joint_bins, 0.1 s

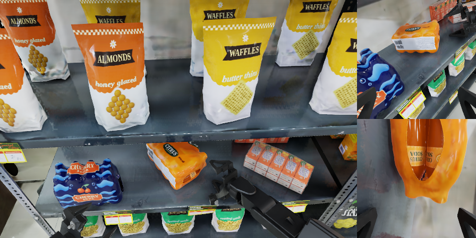R joints -32 29 54 -72 48 0 -4, 558 -109 58, 78 58 -24, 19 15 97, 99. L joints -20 -44 6 119 30 -24 -17, 338 251 173, 79 -55 -29, -61 -75 -25, 99. Camera -14 29 869, 73 -1 -68, -4 -100 -2

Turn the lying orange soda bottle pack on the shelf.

128 128 128 128 128 128 128 254 128 128 128 128 128 128 128 255
